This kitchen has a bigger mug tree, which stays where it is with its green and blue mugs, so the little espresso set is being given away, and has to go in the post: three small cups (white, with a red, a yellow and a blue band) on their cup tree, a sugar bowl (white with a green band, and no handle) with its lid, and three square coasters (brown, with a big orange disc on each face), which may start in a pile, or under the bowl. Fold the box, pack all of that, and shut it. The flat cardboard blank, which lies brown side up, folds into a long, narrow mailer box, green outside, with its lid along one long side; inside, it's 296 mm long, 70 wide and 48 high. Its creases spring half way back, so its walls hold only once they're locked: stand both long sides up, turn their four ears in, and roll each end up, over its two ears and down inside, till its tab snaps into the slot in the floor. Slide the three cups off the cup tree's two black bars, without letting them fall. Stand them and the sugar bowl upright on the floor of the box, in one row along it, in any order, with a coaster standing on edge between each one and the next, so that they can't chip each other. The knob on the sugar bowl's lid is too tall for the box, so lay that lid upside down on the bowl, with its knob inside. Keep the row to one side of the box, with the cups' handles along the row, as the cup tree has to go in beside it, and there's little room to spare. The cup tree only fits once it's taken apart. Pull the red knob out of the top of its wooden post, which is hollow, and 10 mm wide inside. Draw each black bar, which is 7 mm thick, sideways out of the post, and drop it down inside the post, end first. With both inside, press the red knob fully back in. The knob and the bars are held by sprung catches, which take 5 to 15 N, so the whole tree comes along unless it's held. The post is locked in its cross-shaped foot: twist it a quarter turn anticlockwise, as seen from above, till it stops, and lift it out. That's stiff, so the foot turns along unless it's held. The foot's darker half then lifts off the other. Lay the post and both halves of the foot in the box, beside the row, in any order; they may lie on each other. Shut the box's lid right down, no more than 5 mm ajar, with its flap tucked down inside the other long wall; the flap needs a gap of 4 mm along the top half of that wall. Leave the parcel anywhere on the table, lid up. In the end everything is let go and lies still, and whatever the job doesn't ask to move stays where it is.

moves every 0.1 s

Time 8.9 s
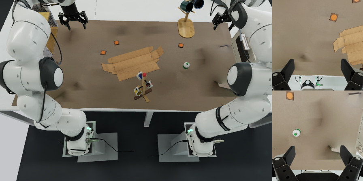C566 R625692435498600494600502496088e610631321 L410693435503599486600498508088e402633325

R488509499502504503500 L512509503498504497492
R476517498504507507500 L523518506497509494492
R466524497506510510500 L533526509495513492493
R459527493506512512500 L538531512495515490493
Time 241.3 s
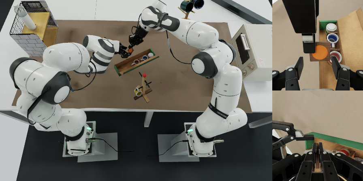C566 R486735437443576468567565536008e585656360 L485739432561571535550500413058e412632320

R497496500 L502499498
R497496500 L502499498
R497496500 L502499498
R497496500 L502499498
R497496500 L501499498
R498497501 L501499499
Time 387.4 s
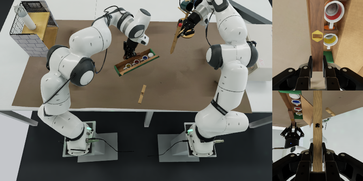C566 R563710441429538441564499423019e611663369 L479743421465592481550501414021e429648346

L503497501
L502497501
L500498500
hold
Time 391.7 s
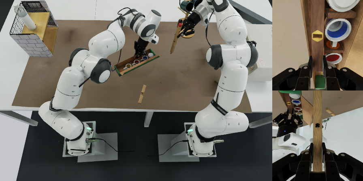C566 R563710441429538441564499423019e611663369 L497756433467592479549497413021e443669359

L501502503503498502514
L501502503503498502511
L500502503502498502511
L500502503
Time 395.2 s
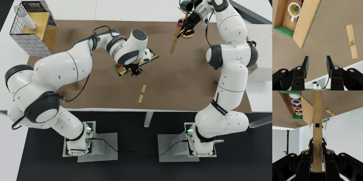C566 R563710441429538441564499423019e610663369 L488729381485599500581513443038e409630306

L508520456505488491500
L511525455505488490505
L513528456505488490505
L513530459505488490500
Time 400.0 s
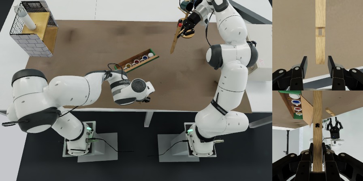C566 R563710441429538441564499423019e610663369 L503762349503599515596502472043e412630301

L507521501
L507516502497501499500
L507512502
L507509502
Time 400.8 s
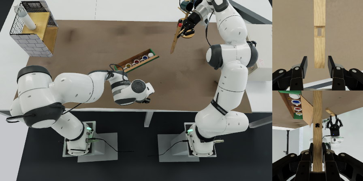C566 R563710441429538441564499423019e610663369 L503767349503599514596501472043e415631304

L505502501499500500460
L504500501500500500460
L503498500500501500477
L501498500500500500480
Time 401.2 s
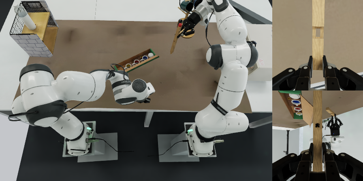C566 R563710441429538441564499423019e610663369 L505768349504599513596500472021e416631306

L500498500500500500480
L499498500500500500480
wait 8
L499495500
L499491500
L499484500
L498478500
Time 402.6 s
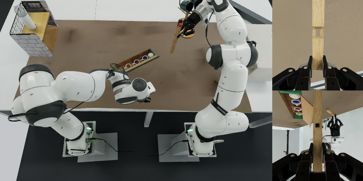C566 R563710441429538441564499423019e610663369 L505766350504599512596500472021e415631305

L496468501
L495461502501501501490
L488450511500506503490
L482441520498510504490
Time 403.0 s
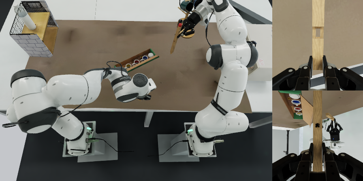C566 R563710441429538441564499423019e610663369 L504755352502599512595502469021e411630299

L478435528496513505490
L476434532496515505490
L477435532495515505490
L478438530494516504490
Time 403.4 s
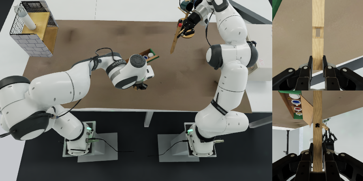C566 R563710441429538441564499423019e610663369 L497735362497600509589506454021e404630294

L477446533493516504490
L476453537493515504490
L475469540493514504490
L475481542494512504490
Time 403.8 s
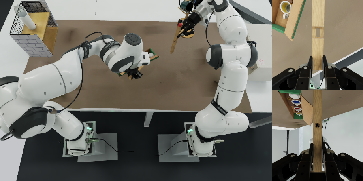C566 R563710441429538441564499423019e610663369 L489720373495600503580506440021e402630295

L477492541495511504490
L477502543495510505490
L477508545495511505490
L476512547496511505490
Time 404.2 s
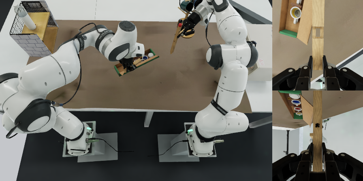C566 R563710441429538441564499423019e610663369 L482719383493600499572504431021e403630300

L476517547496511505490
L475520547496510506490
L476522545496510506490
L476526544495511506490
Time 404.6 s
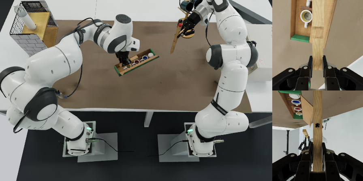C566 R563710441429538441564499423019e610663369 L475723395490599495564503423021e407630308

L477529543495511505490
L477530542495510505490
L483524533497507504490
L486523530498507504490
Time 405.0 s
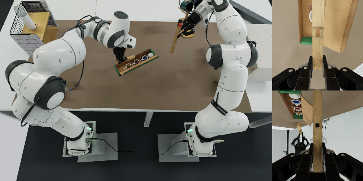C566 R563710441429538441564499423019e610663369 L469730404487599490556499417021e410631316

L489522526499506504490
L489521525500506503490
L490520524500505503490
L491517522501504502490
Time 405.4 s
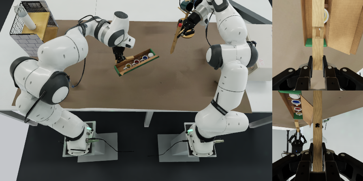C566 R563710441429538441564499423019e610663369 L466735408485598489552498415021e412632320

L493517518501503502490
L495516515502502502490
L496516513502501502490
L496517512502501502490
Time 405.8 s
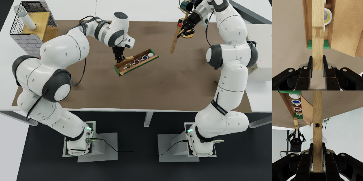C566 R563710441429538441564499423019e610663369 L466738410485598488551497414021e413633323

L496517511502501502490
L495518511502501502490
L495516510502501502490
L494513509502501502490
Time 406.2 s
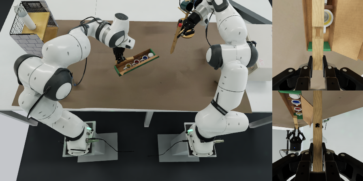C566 R563710441429538441564499423019e610663369 L466740411485598488551497414021e414633324

L494511509502501502490
L494509509503501502490
L494508509503501502490
L495508508503501502490
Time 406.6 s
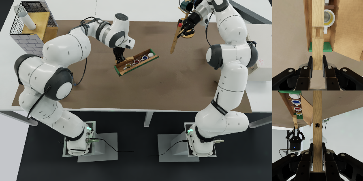C566 R563710441429538441564499423019e610663369 L466741411484598489550498414021e414633324

L496508506
L497507503
L498505500
L499502499
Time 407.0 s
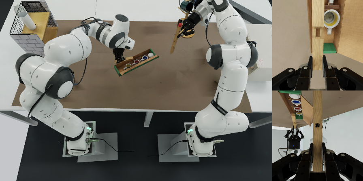C566 R563710441429538441564499423019e610663369 L465743413483598490549500413021e414634326

hold
L500498499
L500498498
L500498498
L500498498
L500498498
L500498498
L500498498
L500498498
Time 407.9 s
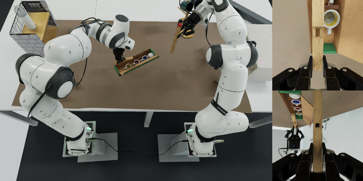C566 R563710441429538441564499423019e610663369 L465743413483598490550500413020e414634325

L499499499
L499499499
hold
hold
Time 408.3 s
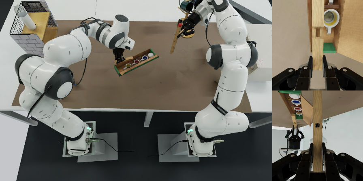C566 R563710441429539441564499423019e610663369 L465743413483598491550500413020e414634325

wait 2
L500504500
L500507500
L500510500
L501513501
L501512503
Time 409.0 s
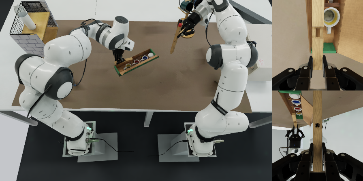C566 R563710441429539441564499423019e610663369 L464744412483598490550500413020e414634325

L501512504
L501510506
L501508507
L501508508
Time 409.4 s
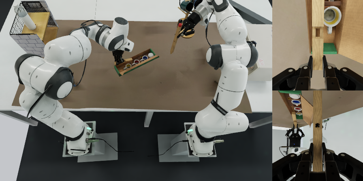C566 R563710441429539441564499423019e610663369 L464746412483598491550501413020e414634325

L501508508
L502508508
L502507507
L503511506
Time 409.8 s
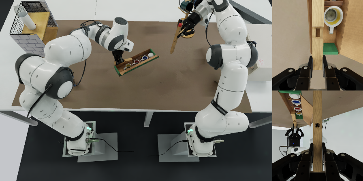C566 R563710441429539441564499423019e610663369 L463746412483598491550501413021e414634325

L503514506
L503518506
L502520505
L502521505
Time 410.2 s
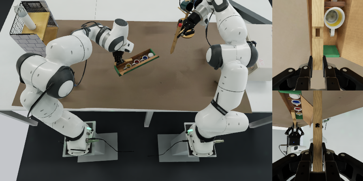C566 R563710441429539441564499423019e610663369 L463749413483598491550501413021e415634327

L502521504
L504519506
L506515508
R509501488504501497490 L508512509
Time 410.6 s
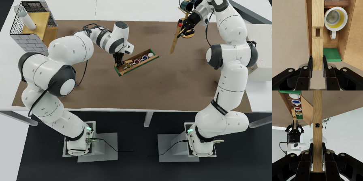C566 R563710441429539441564499423019e610662368 L464753413483598491550500413021e416635328

R518501476507502494490 L509509510
R526502464509503490490 L511508510
R520498465508503492490 L510506510
R520496458508503492490 L511506511
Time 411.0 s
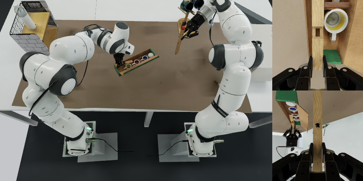C566 R570711436432548444563500423019e610655362 L464754413483598491550501413021e416635329

R521498453509504491490 L512505512
R524503449511504490490 L513506513
R523504442512505489490 L515507514
R520504437513505488490 L515507514
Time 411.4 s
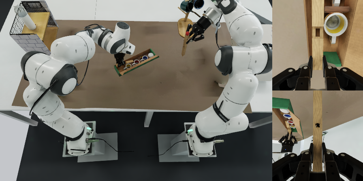C566 R577711427436559451561501421019e609643348 L466755414483598491550501413021e417636330

R514504441512504490490 L515507513
R504505439513504489490 L513506512
R497507437514504488490 L510505511
R494509446512503489490 L509505510
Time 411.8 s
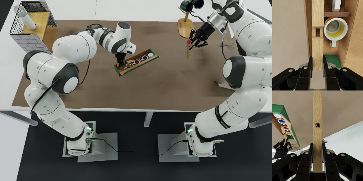C566 R579711415441571461558504419019e609633328 L467755415483598491550501413021e418636331

R485509446511504489490 L508504509
R478509448511505488490 L508504509
R475510451511505487490 L508504508
R471510451511505487490 L506504505498499500514
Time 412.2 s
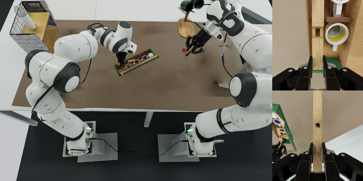C566 R574712406447579469557507418019e608629312 L468756416483598492550501413021e418637333

R470510451512506487490 L502502503498499500511
R470510451512506487490 L500500501499500500511
R482509461509505489490 L498501498
R483510461510505489490 L496500496
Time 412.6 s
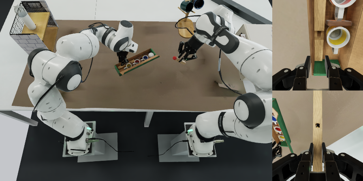C566 R562712396454586478556508417019e608629295 L470757418484598491550500413031e420638335

R482510463511506489490 L496499496
R477512461512507488490 L497499496
R484510467510505489490 L498499496
R483510467511506488490 L498492496
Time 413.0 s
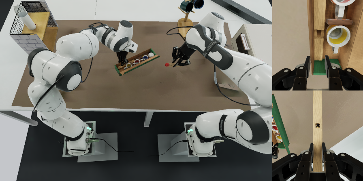C566 R553714387462592487554511417019e608631282 L470757418483598490550500414031e419638335

R482510469512506488490 L498485497
R480511471513507488490 L498481497
R475513477515507486490 L493476496
R472514484516507485490 L488474495
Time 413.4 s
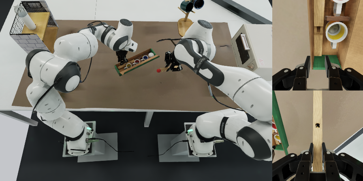C566 R542715381471596497553513416019e607633274 L469753417483598490551500414031e418637333

R481513490514507487490 L488478495
R482513501514506487490 L477481491501501497515
R484513511514507488490 L467485486501502496515
R483513517514507488490 L459487481501502495513
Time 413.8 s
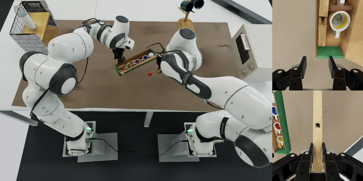C566 R533717380482598510551518416019e603634272 L462747416482598491551501414046e415635328

R479514526513507487490 L455487478502502494512
R476514533512506487490 L456487477503501493512
R472513540512506488490 L457487477503501492511
R480510532508505492490 L471492481503501493500
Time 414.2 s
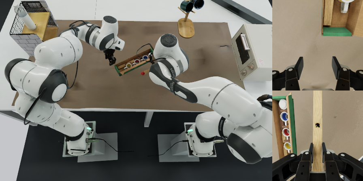C566 R525721387495597523550522416019e596633276 L448743412484598492551501414058e409631319

R478511533507505492490 L472492482503502492511
R477510534509505491490 L472493482503502492511
R472510538511505490490 L466492482503502492510
R477509528508504493490 L474494485502501492500
